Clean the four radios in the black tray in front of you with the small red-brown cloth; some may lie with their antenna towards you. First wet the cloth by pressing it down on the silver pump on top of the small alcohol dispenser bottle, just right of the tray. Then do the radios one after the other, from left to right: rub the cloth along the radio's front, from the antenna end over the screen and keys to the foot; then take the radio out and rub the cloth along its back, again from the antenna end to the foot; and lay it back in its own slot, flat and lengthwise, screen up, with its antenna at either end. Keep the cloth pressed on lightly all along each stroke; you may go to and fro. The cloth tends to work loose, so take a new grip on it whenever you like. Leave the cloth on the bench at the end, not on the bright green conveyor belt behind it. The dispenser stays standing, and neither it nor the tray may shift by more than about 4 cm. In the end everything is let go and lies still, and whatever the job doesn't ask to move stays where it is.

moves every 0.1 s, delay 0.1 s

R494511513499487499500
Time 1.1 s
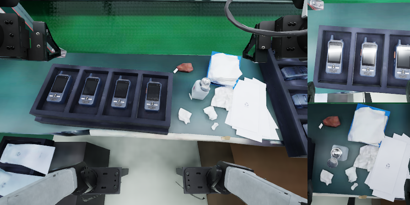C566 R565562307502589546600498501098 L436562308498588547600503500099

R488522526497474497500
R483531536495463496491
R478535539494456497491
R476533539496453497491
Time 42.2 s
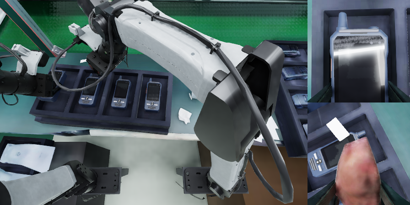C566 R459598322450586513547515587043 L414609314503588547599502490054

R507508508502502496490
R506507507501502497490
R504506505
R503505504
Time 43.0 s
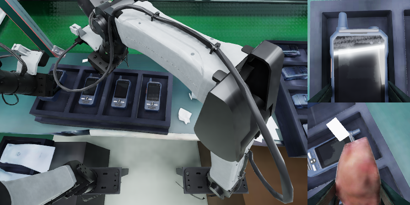C566 R460598323452587515549512586043 L415609314504588547599501489054

R501505502
R501505502
R501505502
R501505502
R501505502
R501504502
R501504501
R500504501
R500504500
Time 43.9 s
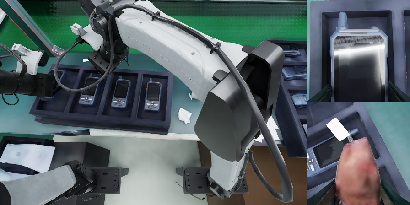C566 R460598324452587515549512586043 L415609314504588547599501490054

R500504500
R500504500 L500509499
R499504500 L501517498
R499504500 L502526496
R499504500 L505533492497500498490
R499504500 L505532492497500498490
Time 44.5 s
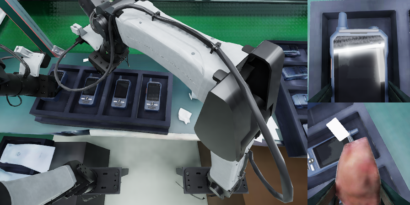C566 R460598324452587515549512586043 L414613315503587549599503490054

R499504500 L504531492497500498490
R500504500 L504527492497500498490
R500503500 L504524493496500497490
L503520494496500497490
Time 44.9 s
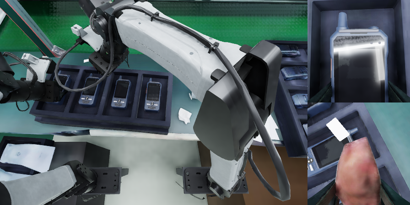C566 R460599324453587515549512586043 L415618314502587550599503490054

L503518495496500497490
L503517494496500497519
L503516494496500498519
L503516494496500498516
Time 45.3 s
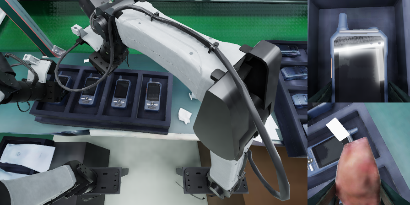C566 R460599324453587515549512586042 L415618315503587550599503489071

L503516493496500498500
L503516493496500498500
L503517493496499498500
L502496494496499498500
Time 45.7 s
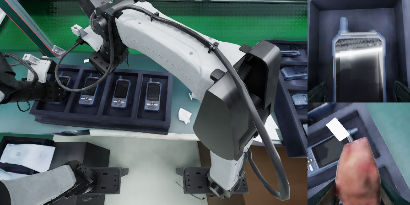C566 R460599324453587515549512586042 L415618315502586551599503489072

L500476494495500497500
L495454500
L490440507503500502500
L483441501503498502500
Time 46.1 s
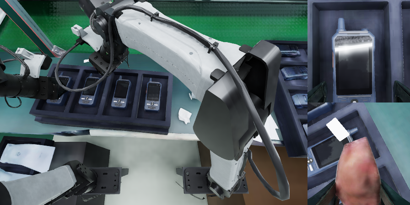C566 R460599324453587515549512586043 L416605313506588546599499490072

L478446493502497502500
R483505502 L466456487502497502500
R466510505 L459465482502497502500
R452512508 L457487487
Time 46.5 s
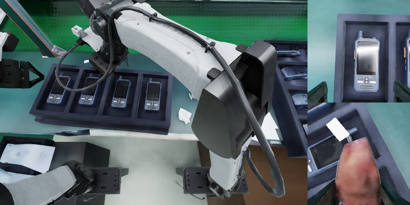C566 R457603326454588514550512586042 L407586309501587550600501497072

R446508504 L459507494
R454507502 L475518498497503498500
R464509503502502502490 L488515499497503498500
R479512503502502502490 L496508500498503499500
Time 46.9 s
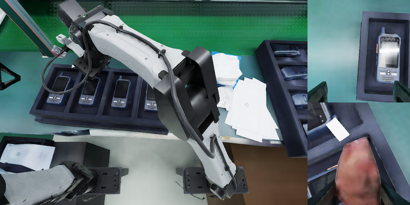C566 R444610326454588512548513587042 L397586307500587550600501498072

R488513502502502502490 L496507500
R495513498 L496508500
R501517493 L496509500
R502517492 L495509499
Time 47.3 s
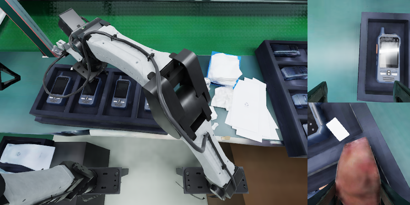C566 R440615328452586515549511587042 L397586307500586551600502496072

R503524491 L496509499
R502525482497500498490 L496509499
R501525472496500496490 L496509499
R500525463495500495490 L496509499
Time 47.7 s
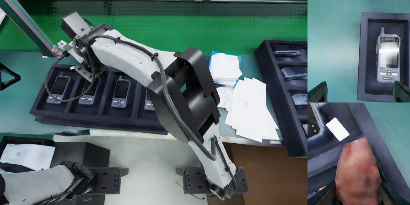C566 R440615328448583520548510587042 L397586307500586551600502496072

R499526455494500494490 L496509499
R498525448492500494490 L496508500
R497526441489499494490 L497505500
R495527437488498494490 L498502500
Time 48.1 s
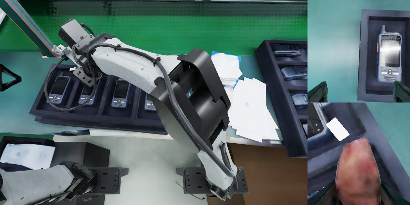C566 R440615325449582526552504586042 L397588307502587549600500496072

R494527436488497495490
R494527434488496495490
R494527432487495495490
R494528432487494495490
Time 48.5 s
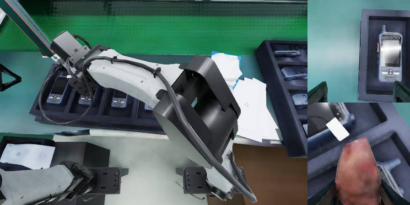C566 R439615316450582528554504584042 L396588307502587549600501496072

R494528432487494495490
R495528431488494495490
R495529430487494495490
R497529439487494495490
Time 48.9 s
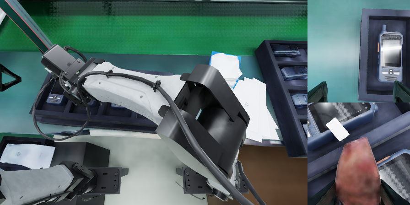C566 R437614307450582529554503584042 L396588307502587549600500496072

R498529449487494494490
R500529456487493494490
R500528458487493495490
R500528458487493495490
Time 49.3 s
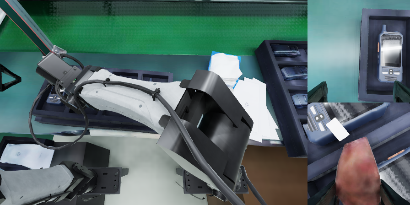C566 R437615304450582529555503584042 L396588307502587549600500496072

R500528458487493494490
R500528458487493494490
R500528458487493495490
R499525447487493495490
R498524436487493494490
R499499444487493494490
R502474460487493495490
R502449481488495499490
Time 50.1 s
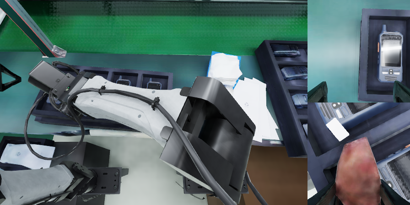C566 R440615294458588521552505585042 L396588307502587549600500496072

R495424504493499506490
R497425526489508514490
R507442542482516516490
R519472545473522515490
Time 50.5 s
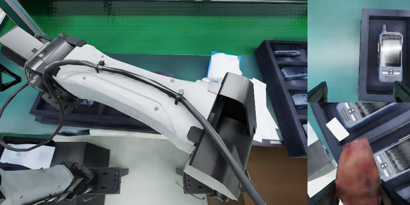C566 R442596300454588513556517581042 L396588307502587549600500496072

R518485542469524516490
R516491535467524516490 L527502499
R514489532466523517490 L553504499500502500500
R514486533467524518490 L575506498
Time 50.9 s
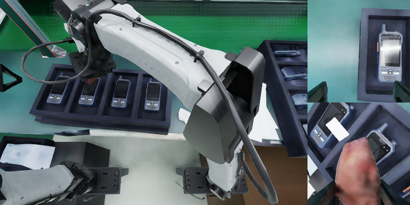C566 R452597317446584502573545552042 L402589307503588548600500494072

R514484535467525519490 L581504498501501500500
R515484536467525519490 L577509496499499499500
R515484536467525518490 L573514494498497499500
R515484537467524518490 L559524495498495499500
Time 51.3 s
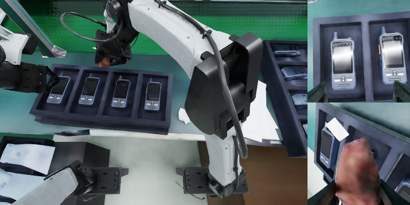C566 R461598332434575495574567511042 L430589308506586550599502484072

R515483537467524518490 L547531496498493499500
R516483538466524518490 L530538496497492499500
R517483538466525518490 L519541496496492500500
R516482532467524518490 L508529495497493500500
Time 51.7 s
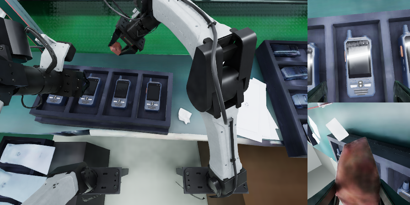C566 R469598347422562494560573468042 L444599309507586550599500486072

R516480526469522517490 L503517494498495501500
R515478514471519516490 L501508496499496501500
R515480505471517515490 L502507496
R509485495477510510490 L502507496
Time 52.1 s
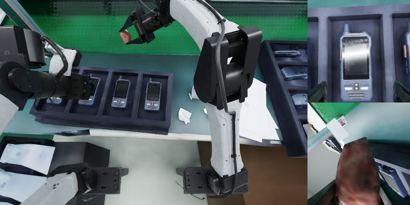C566 R475598356414551500541569440042 L444601309505587549599500489072

R503474491487505508490 L502507496
R497466492497501507490 L502507496
R497467492500500505490 L502507496
R497467493502499505490 L502507496
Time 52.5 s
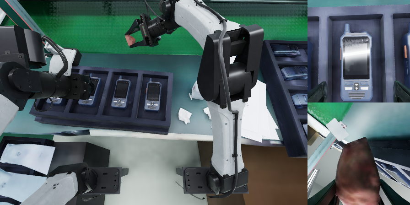C566 R477601356412548499533558426042 L444602309505587549599500490072

R497467493503499505490 L502504496
R497467493503499505490 L501501498
R497467493504499504490
R497467494504498504490
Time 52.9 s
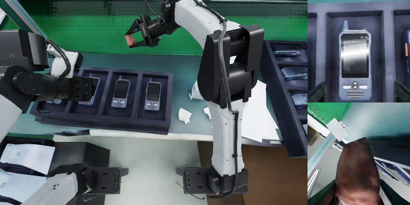C566 R477601356412547498532558425042 L445602308504587548600501490072

R497467494504498504490
R497467494505498504490
R497466496506498505490
R497466496506499505490
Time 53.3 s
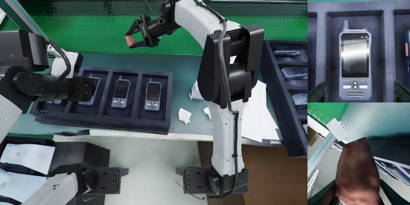C566 R477601356412547498532557424042 L445603308504587548600501490072

R497466496505498505490
R497467494504498504490
R497467494504498504490
R496466496506498505490
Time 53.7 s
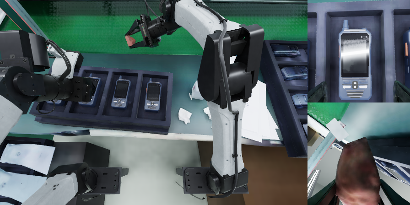C566 R477601356412547498532556424042 L445603308504587548600501490072

R497466496506499505490
R497466496506498504490
R497467495505498504490
R497467495505498504490
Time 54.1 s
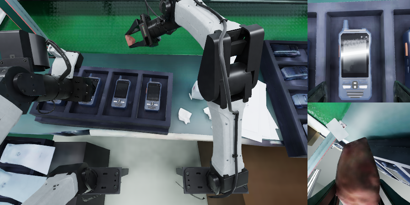C566 R477601356412547498532556424042 L445603308504587548600501490072

R496466496506498505490
R496466496506498505490
R496466496506498504490
R497466496506499504490
R497466497506499504490 L499510505
R497467497506499504490 L498520511
R497467496506499504490 L497529512
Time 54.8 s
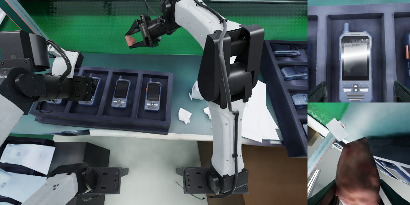C566 R477601356412547498532557424042 L444604310503586552600502490072

R497467496505499504490 L497534510496501499500
R497467495505499504490 L498531505497501499500
R497467495505499504490 L499528502497501499500
R498467495505499504490 L499523499497501500500
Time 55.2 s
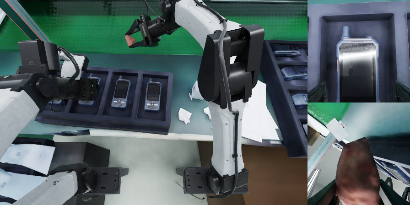C566 R477601356412547498532557425042 L444613313504586551600502490072

R498467495505499504490 L499520498497501500500
R497467495505499504490 L499515498
R497468495505498504490 L499512498
R498467495504499504490 L499509499
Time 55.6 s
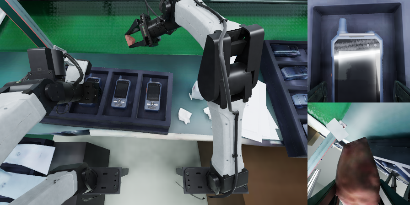C566 R477601356412547498532557425042 L444618313504586550600501490072

R498467495505499504490 L499507499
R497468494505498504490 L499506499
R497468494504498504490 L499505499
R497467495505498504490 L498505499
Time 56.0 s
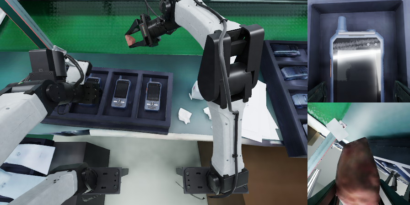C566 R477601356412547498532557424042 L444618313504587550600501490072

R497467495505498504490 L499504499
R497467496505498504490 L499503500
R497467496506499504490 L499503500
R497466497506499504490 L499503500
